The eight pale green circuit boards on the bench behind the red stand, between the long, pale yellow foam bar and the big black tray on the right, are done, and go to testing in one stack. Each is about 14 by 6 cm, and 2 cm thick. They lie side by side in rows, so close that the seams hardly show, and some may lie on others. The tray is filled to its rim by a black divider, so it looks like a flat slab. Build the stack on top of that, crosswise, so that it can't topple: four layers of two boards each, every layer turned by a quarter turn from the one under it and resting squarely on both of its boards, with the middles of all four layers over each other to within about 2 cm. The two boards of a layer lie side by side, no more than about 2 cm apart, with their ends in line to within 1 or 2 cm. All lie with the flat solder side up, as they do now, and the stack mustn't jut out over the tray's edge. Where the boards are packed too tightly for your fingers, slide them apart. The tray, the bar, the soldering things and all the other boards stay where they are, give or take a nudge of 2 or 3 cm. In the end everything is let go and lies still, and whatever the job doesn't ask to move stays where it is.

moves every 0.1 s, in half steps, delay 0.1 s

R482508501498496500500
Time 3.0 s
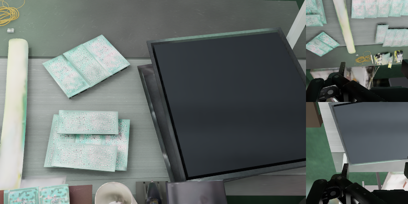C554 R590614343497589546400499494088e582569194 L411610336498587550400499497088e426570185

R465518503498492498500
R428536506495482495500
R410546512495476493500
R387554515493468493500
R383556516491464491500
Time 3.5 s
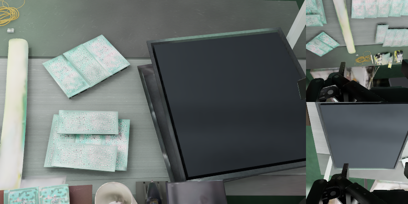C554 R571623345493591541403504475088e587564200 L411610336498587550400499497088e426570185

R377560513487458490500
R379558515488456488500
R379556515487454490500
R379556515488452488500
R379558513488452488500
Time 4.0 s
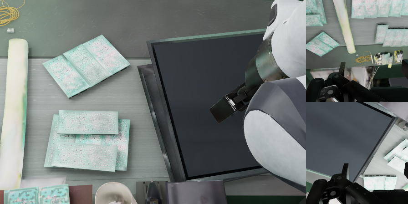C554 R539639347489596526424509436088e590549223 L411610336498587550400499497088e426570185

R381558516488452488500
R381556516488452488500
R381556516486454488500
R379556515488456488500
R379556515488456488500
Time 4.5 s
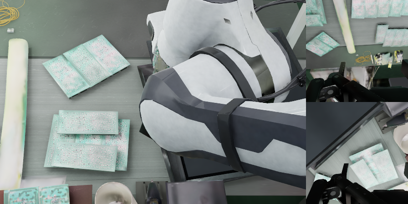C554 R507655350493599510460507408088e577543255 L411610336498587550400499497088e426570185

R381558516489460488500
R383560516489462488500
R399566514491470491500
R413566512491476493500
R450554509497488495500
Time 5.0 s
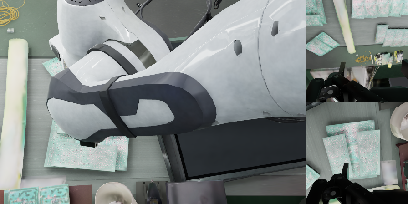C554 R479673353499600500492500400088e559548280 L411610336498587550400499497088e426570185

R473544506
R495518503
R500504500
hold
hold
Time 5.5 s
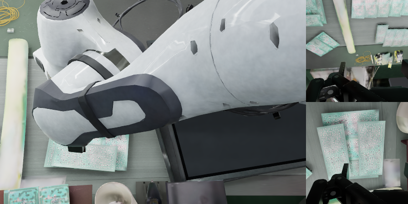C554 R476678353500600500493500400088e554552286 L411610336498587550400499497088e426570185

hold
hold
R498522500500498500491
R494544497500498500491
R488576498500500500493
R488590498
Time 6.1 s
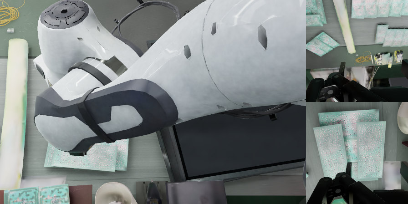C554 R475686352501600499493499400079e551555289 L411610336498587550400499497088e426570185

R492588501
R495580505502498502500
R497560506
R497548504
R496522501500500500460
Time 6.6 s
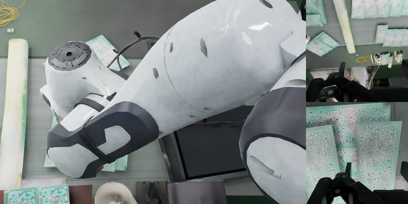C554 R475704352500600500494500400079e545562297 L411610336498587550400499497088e426570185

R496504501500500500460
R497496504500500500460
R500498500500500500460
R500502500500500500460
R500502502500500500460
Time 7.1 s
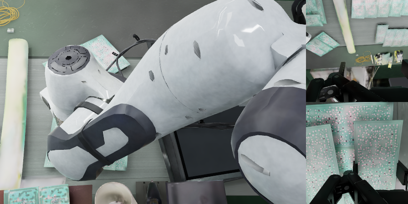C554 R475706352500600500494500400061e545563297 L411610336498587550400499497088e426570185

R500484502500500500460
R500466502
R512432504500508500490
R522412505498516500490
R558416520498528500490
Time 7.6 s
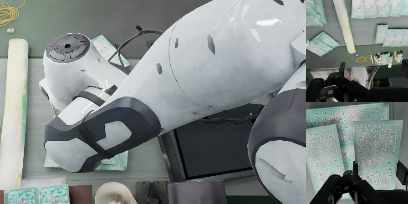C554 R475697354500600500490500401061e548560295 L411610336498587550400499497088e426570185

R582432532500536500490
R609464543500542500490
R613480544500546500490
R613490546500550500490
R612488550500552500490
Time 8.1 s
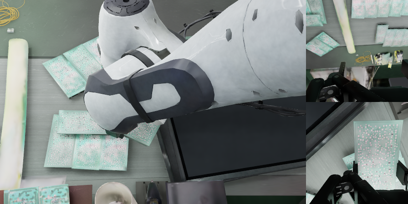C554 R500684364500600500453500412061e559551288 L411610336498587550400499497088e426570185

R612488548500552500490
R612488548500554500490
R613490546500552500490
R611490546500550500490
R612490548500548500490
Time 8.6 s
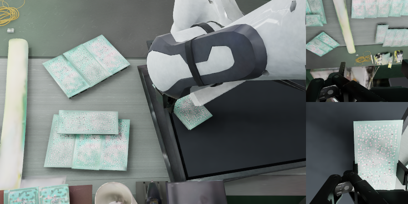C554 R534682379500600500413500450061e568549288 L411610336498587550400499497088e426570185

R612490550500544500490
R601494546500536502490
R587502540500530502490
R555514528498518500490
R534518519498508500490
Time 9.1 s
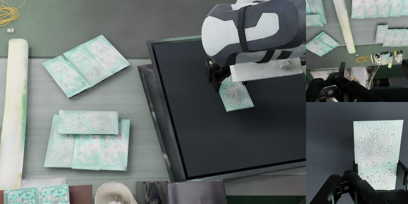C554 R559681390500600500402500480061e572550291 L411610336498587550400499497088e426570185

R509512507
R504502503
R498496500
R496496499
R498498498
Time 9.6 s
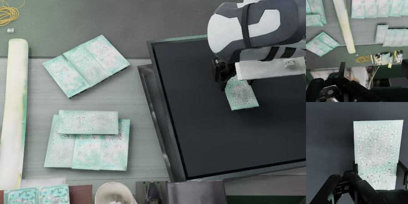C554 R561683391500600500402500480061e573551294 L411610336498587550400499497088e426570185

hold
hold
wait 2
R500510500
R500520500
R500532502
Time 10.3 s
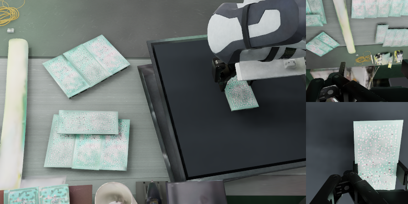C554 R560684390500600499402500480061e572552294 L411610336498587550400499497088e426570185

R499534504
R500526502
R500516502
R500510502
R502510502
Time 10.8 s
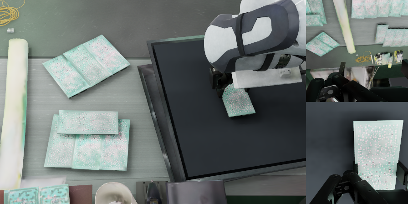C554 R560690391500600499402500480061e571553297 L411610336498587550400499497088e426570185

R502508502502500500514
R500504502502500500506
R500502502500500500506
hold
hold
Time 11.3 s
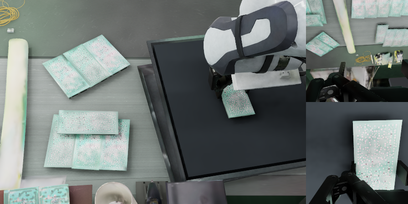C554 R560691391500600500402500480066e571554298 L411610336498587550400499497088e426570185

hold
hold
hold
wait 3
R500482500
R500464500
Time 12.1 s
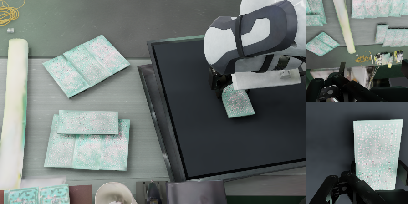C554 R560690391500600500402500480066e571553297 L411610336498587550400499497088e426570185

R479454493500494500500
R461458489500488498500
R418480481500470498522
R392492477500458500522
R372504474500446500520
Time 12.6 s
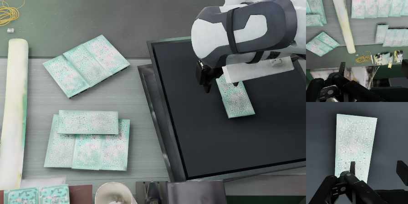C554 R544682388500600500408500460078e569552293 L411610336498587550400499497088e426570185

R374508478500438500510
R374512478500432500500
R373510480500430500500
R374510478500430498500
R372510478500432498500
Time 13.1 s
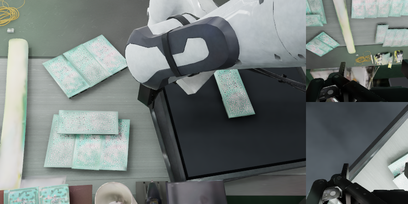C554 R510685381500600500451500413088e561555296 L411610336498587550400499497088e426570185

R372512480500436500500
R373512480498440500500
R387524482498452498500
R399534486500462498500
R440540494502480500500
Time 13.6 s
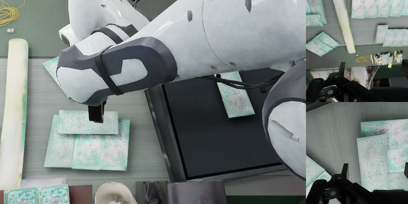C554 R480689376500600499497499400088e552562301 L411610336498587550400499497088e426570185

R472538500
R497520504
R498506502
R498496500
hold
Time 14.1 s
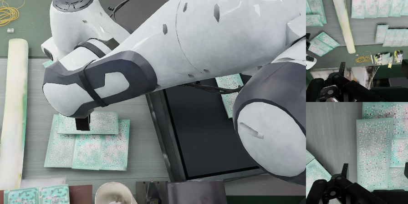C554 R474695375499600500502500400088e547568305 L411610336498587550400499497088e426570185

hold
hold
R502512498500500498491
R502524498500498498491
R500542500500498500493
R497548504
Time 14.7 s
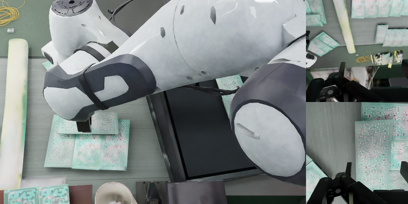C554 R474699375500600500503500400079e546569306 L411610336498587550400499497088e426570185

R497542504
R495530503
R496512501500500500460
R499502504500500500460
R499498504500500500460
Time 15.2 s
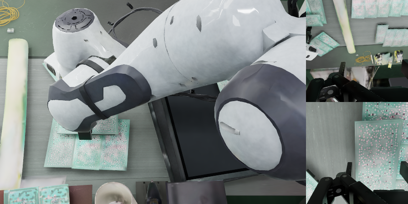C554 R474706375500600500503500400072e545573308 L411610336498587550400499497088e426570185

R500500500500500500460
R500500500500498500460
R500500500500498500460
R500482500500500500460
R500464500
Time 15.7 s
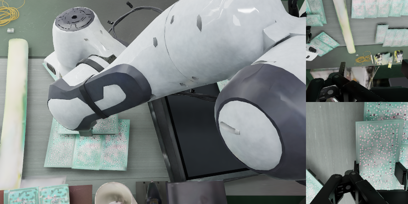C554 R474705375500600500503500400057e546571307 L411610336498587550400499497088e426570185

R512430502500514500490
R526410502500526500490
R567416509500544500490
R597434513498558500490
R621464519500566500490
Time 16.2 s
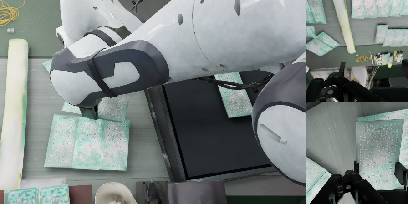C554 R486686378500600500471500404057e552561300 L411610336498587550400499497088e426570185

R621478519500572500490
R617486516502574500490
R617488518502574502490
R620488521502572500490
R625488519500570500490
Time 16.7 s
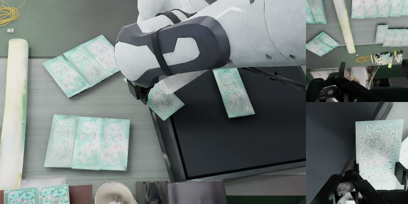C554 R519682383500600500416500446057e563553294 L411610336498587550400499497088e426570185

R612494520500558500490
R602498518500546502490
R565510511502528500490
R539516507502512500490
R510512501
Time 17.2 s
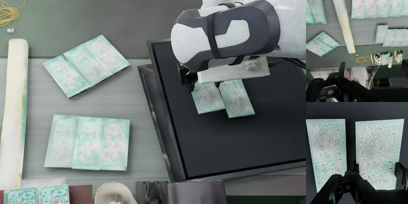C554 R541682387500600500402500479057e568551292 L411610336498587550400499497088e426570185

R503504505
hold
hold
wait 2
R500510500
R500520500
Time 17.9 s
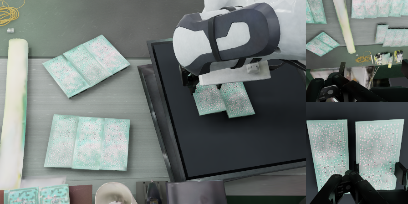C554 R542683387500600500402500480057e568552293 L411610336498587550400499497088e426570185

R500530500
R500532502
R500522502
R500516502
R500508500
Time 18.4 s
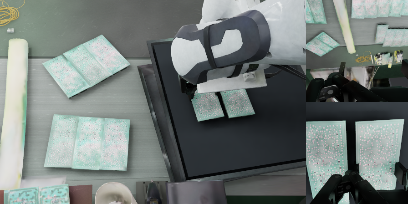C554 R542690387500600500402500480057e567554296 L411610336498587550400499497088e426570185

R500508500
R500506502500500500514
R500504502500500500506
R500500502500500500506
hold
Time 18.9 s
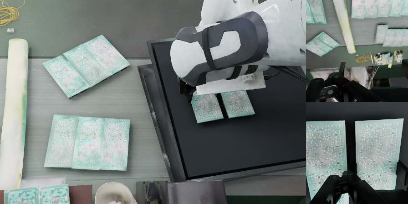C554 R542691387500600500402500480063e567554296 L411610336498587550400499497088e426570185

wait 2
R500484500
R500466500
R490440503500498500500
R477430505500494500500
R441454516500486500525
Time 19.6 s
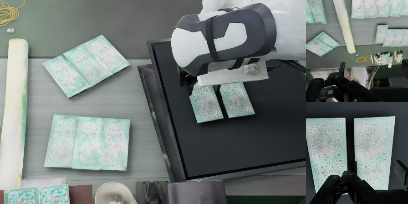C554 R540680388500600500402500478063e567553295 L411610336498587550400499497088e426570185

R414482524500482500525
R390518535502478500523
R385530541502474500513
R385536541502472500500
R385536541502472500500
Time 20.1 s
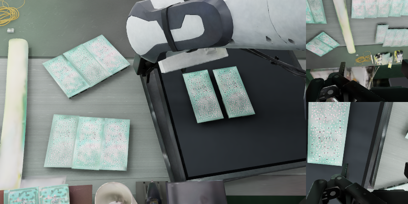C554 R515682395499600501409499459088e560558300 L411610336498587550400499497088e426570185

R387538541502474500500
R387540541502474500500
R402546535502480500500
R417552531502486498500
R453546520500492498500
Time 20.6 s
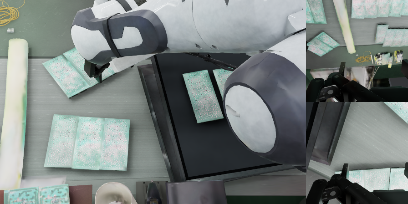C554 R485695404497600503421500439088e548575312 L411610336498587550400499497088e426570185

R476540511
R497516506
R499502504
hold
hold
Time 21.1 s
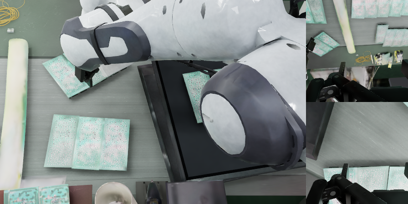C554 R482700406498600503421500438088e544583316 L411610336498587550400499497088e426570185

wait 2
R500514500
R500530502
R499550504
R499558506
R499548506
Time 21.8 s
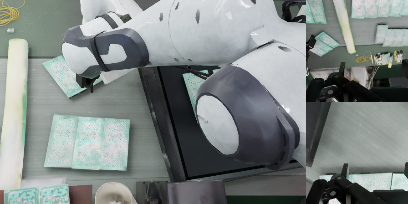C554 R482708406498600502422500438088e543586317 L411610336498587550400499497088e426570185

R497534506
R495512509
R492502513
R485496520
R480498526
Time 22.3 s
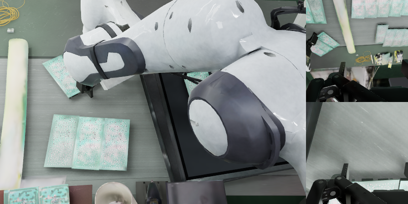C554 R481712408498600503422500438088e542592319 L411610336498587550400499497088e426570185

R476500531
R477500533
R477498531
R477496531
R485494520500500500460
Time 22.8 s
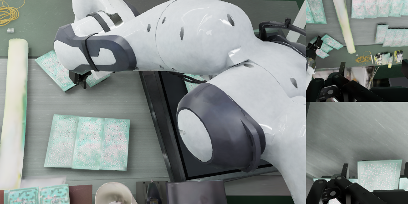C554 R476712414498600503421500438088e540599321 L411610336498587550400499497088e426570185

R493492509500500500460
R500496500502500500460
R500498500500500500460
R500502500500500500460
R502502502500500500460
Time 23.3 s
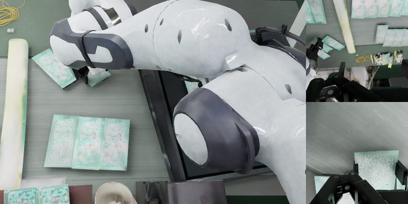C554 R474710416498600503422500438059e539601322 L411610336498587550400499497088e426570185

R500502502500500500460
R500502502500500500460
R500482502
R500460502
R515420494500524500490
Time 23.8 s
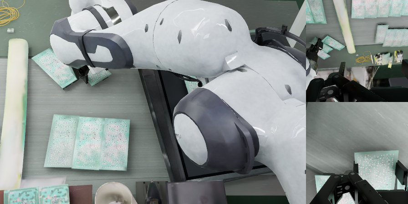C554 R474708416498600503421500438059e540597320 L411610336498587550400499497088e426570185

R532396486500548500490
R562408474500566500490
R579432469500576500490
R589462468500578500490
R585470469500578500490
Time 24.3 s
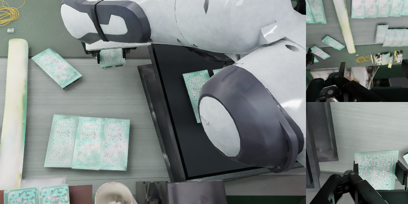C554 R491687412500600503400500496059e545578313 L411610336498587550400499497088e426570185

R581476467500578500490
R581478469502578498490
R583478469502578500490
R583478469502578500490
R587476468500578500490
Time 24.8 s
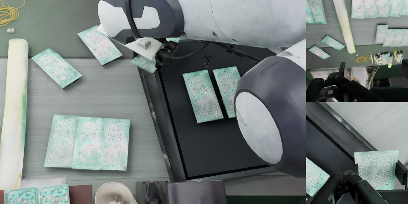C554 R513681405502600503425500566059e551564303 L411610336498587550400499497088e426570185

R590476466500578500490
R594478465500572500490
R598484463500566500490
R573498472500544500490
R543510482502522500490
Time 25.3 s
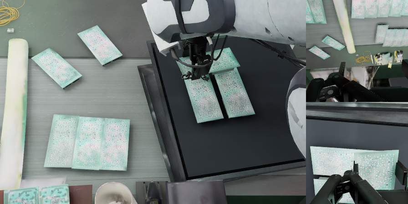C554 R536677398504600500474501597059e558556296 L411610336498587550400499497088e426570185

R511510493502508500490
R503504496
R496496499
R498498498
R498498498
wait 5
R500510498
R500522498
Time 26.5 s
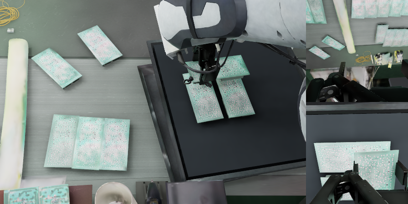C554 R539679396504600501480500598059e559555295 L411610336498587550400499497088e426570185

R500532502
R497534504
R497524504
R499516504
R499510504
